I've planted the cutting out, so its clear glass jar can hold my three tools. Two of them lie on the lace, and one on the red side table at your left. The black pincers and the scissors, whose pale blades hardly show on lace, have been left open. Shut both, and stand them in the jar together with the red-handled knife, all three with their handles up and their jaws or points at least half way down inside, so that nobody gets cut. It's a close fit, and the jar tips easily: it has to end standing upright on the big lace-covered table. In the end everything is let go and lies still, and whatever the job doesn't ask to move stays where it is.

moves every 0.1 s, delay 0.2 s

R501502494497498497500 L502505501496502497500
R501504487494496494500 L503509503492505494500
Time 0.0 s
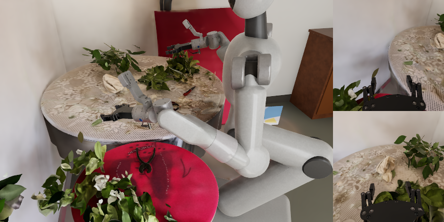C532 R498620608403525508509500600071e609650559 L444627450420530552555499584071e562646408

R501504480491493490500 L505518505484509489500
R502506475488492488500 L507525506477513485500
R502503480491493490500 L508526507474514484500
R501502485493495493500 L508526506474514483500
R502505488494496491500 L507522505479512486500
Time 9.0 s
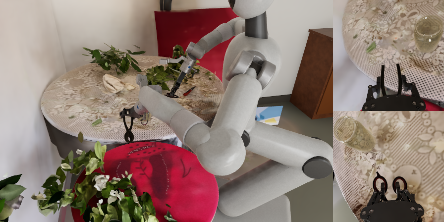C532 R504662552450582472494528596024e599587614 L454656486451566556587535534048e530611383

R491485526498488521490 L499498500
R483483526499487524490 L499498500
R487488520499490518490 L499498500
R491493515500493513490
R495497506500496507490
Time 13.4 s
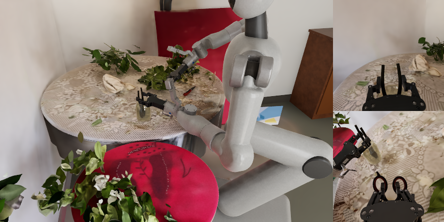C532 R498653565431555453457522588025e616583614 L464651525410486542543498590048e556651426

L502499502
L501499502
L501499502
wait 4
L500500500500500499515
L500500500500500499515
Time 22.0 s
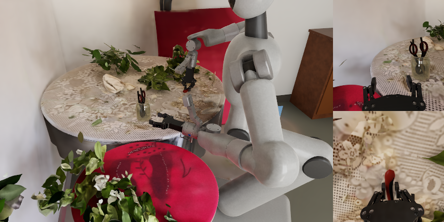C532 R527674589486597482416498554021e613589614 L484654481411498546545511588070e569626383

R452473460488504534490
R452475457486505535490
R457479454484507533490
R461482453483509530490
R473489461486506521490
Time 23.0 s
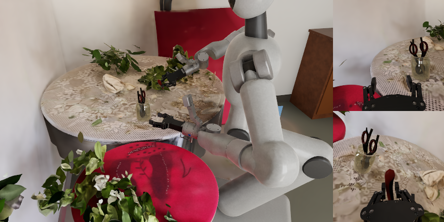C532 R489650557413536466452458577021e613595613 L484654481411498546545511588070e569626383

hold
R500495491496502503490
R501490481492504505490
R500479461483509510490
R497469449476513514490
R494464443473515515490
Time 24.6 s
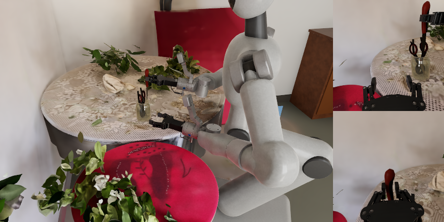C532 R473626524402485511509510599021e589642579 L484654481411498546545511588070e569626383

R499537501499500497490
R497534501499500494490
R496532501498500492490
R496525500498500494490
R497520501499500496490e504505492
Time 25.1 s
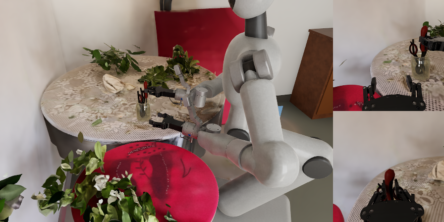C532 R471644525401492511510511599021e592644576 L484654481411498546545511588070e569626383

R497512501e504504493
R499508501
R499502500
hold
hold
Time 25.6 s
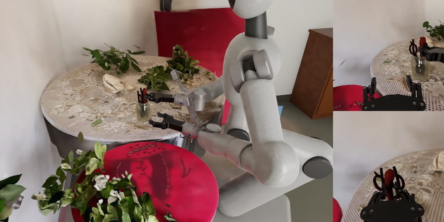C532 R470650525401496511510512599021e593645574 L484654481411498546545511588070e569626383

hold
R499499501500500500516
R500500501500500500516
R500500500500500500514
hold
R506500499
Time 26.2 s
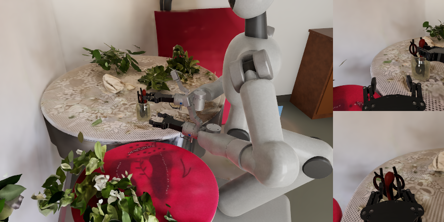C532 R470650525401496511510512599035e594645574 L484654481411498546545511588070e569626383

R512500499
R528496497
R542491495
R539492494
R530494496e524498502
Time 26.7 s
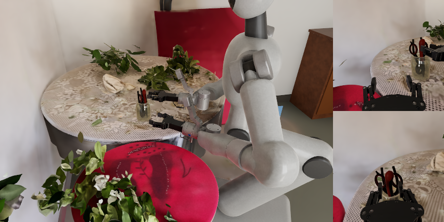C532 R478647524401495511510512599036e597645575 L484654481411498546545511588070e569626383

R516497498e515500499
R506502500
hold
hold
hold
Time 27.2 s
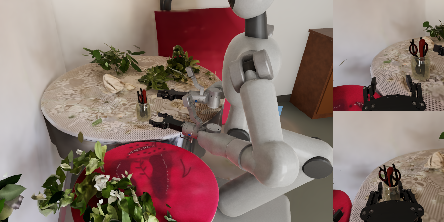C532 R488645523401496511510512599036e605644577 L484654481411498546545511588070e569626383

hold
hold
hold
hold
hold
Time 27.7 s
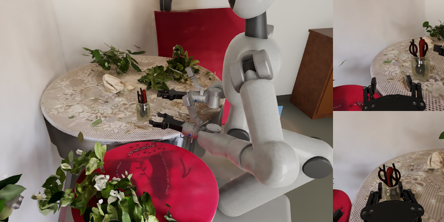C532 R488645523401496511510512599036e605644577 L484654481411498546545511588070e569626383

hold
hold
hold
hold
hold
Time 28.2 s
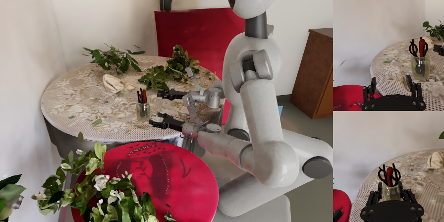C532 R488645523401496511510512599036e605644577 L484654481411498546545511588070e569626383

done
